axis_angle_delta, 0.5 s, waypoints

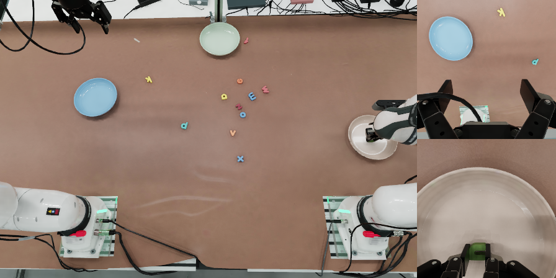R 303 -638 25, -1 1 -100, -3 -100 -1, 24. L 535 403 416, -4 1 -100, -6 -100 -1, 89. Camera -42 22 1037, 33 3 -94, 0 -100 -3

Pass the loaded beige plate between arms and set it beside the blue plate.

right position: 0.8 -0.1 -0.4; rotation: -0.66 -0.63 0.41 0.9; gripper: 3.7
